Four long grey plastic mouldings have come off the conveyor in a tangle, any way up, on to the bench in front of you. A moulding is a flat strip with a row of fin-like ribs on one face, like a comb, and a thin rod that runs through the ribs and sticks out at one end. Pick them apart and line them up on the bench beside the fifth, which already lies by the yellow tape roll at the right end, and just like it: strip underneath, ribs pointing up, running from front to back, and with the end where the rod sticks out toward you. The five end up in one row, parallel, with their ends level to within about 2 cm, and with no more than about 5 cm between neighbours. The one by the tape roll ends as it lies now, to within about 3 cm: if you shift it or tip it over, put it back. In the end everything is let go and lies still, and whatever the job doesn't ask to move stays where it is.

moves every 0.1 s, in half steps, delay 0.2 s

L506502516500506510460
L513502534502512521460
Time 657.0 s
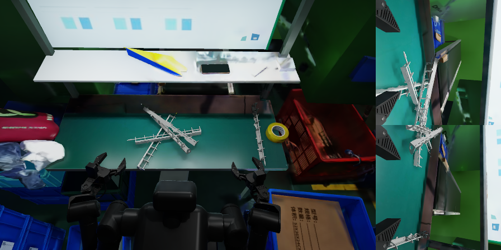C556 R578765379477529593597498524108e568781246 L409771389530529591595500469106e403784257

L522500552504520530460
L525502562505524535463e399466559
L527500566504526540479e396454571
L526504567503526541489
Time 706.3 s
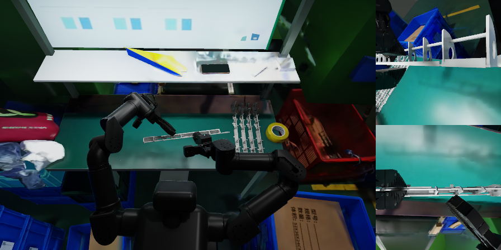C556 R516758408474569567490429569005e605701332 L485753412569565469490551585025e421686355

R534514517483530500496 L482478512
R544516521479536502496 L495494507
R547516524476540503496 L498500503
R549514525477544505496 L495500504
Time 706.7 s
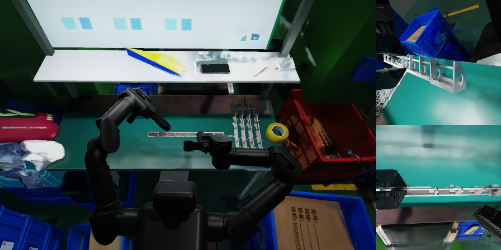C556 R524762411488578561505439579005e600701337 L480749415570565470489550586025e419686355

R547514524477544508496e466492527 L496500502
R548516522476542510496e470484518 L496500502
R556510528476544510496 L496500502e488510504
R556512525477544511496 L496500502e486512502
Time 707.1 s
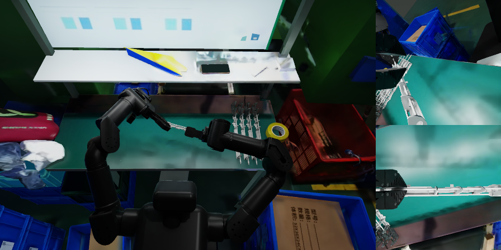C556 R534765415501588548533454582005e593701343 L480749415570565470489551586025e419687355

R553514523478544514496
R554516521478544517496e480484508
R557516523481546516496 L497500505
R559512524483546517496 L497500505
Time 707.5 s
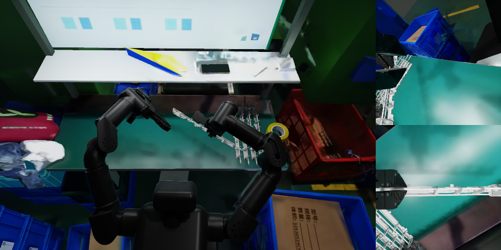C556 R545769419504595532562473574005e589700346 L480749415570565470489551586025e418688355

R555516522483544520496 L498500503
R555520522485544521496e485490507
R554522521485546521496e487490505
R561518524489546519496
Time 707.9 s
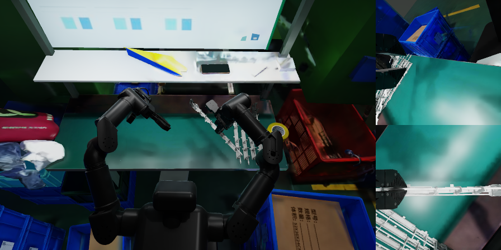C556 R555772424497598519585492552005e586700347 L480749415570565471489550586025e418688356

R557524523491544523496 Le490508503
R555532522493544524496 Le489510502
R554542521494544525496
R554550521495544524496
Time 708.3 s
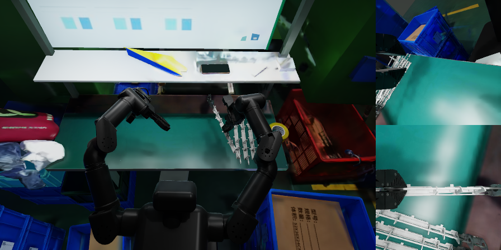C556 R568777430485598516597512519005e584703349 L480749415569566471489550586025e417689356

R544570514496536519496
R535584510498528516496
R517584500499514509496e518536496
R510576497
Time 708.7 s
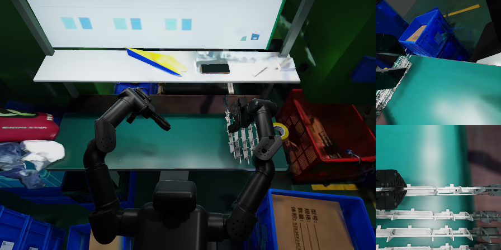C556 R575790434476595519597526496005e585710350 L480749415570565471489550586025e417689356

R503558492
R502544494
R501524496499500502514
R502510497499500502513
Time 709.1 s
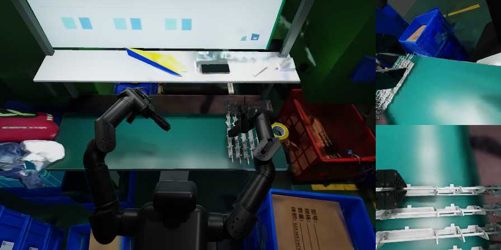C556 R576800433476595519597526495005e587714350 L480749415570565471489550586025e417689356

R504500498498500499511
hold
hold
hold
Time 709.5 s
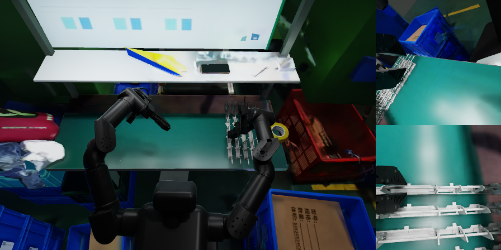C556 R576801433476595519596526495017e586715350 L480749415570565471489550586025e417689356

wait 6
R505480496
R510458493
R517432490
R519418487
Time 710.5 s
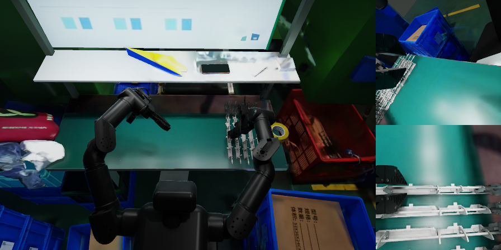C556 R577798432476595518597525495017e587713350 L480749415570566471489550586025e417689356

R519420491
R515430493
R510460497
R504486501
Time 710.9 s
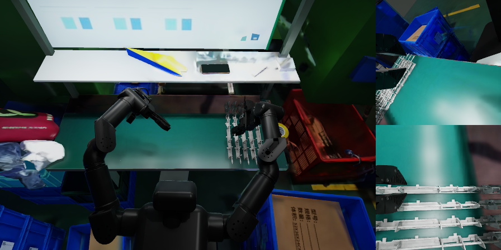C556 R581783429476595518597526495017e589707348 L480749415570566471489550586025e417689356

hold
hold
hold
hold
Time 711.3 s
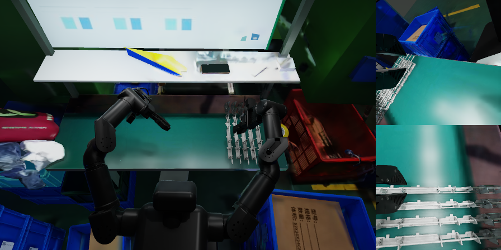C556 R581781429476595518597526495017e589705347 L480749415570566471489550586025e417689356

hold
hold
hold
hold
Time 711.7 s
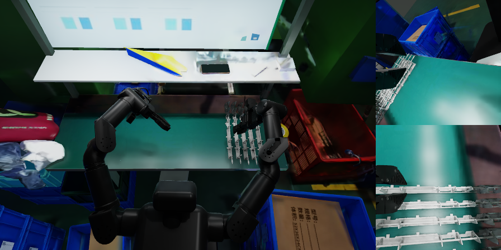C556 R581781429476595518597526495017e589705347 L480749415570566471489550586025e417689356

hold
hold
hold
hold
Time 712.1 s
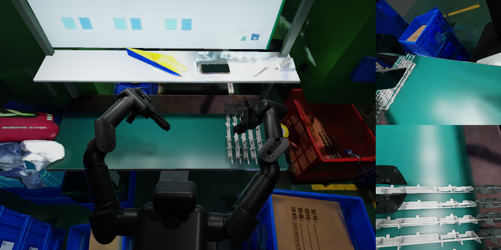C556 R581781429476595518597526495017e589705347 L480749415570566471489550586025e417689356

done
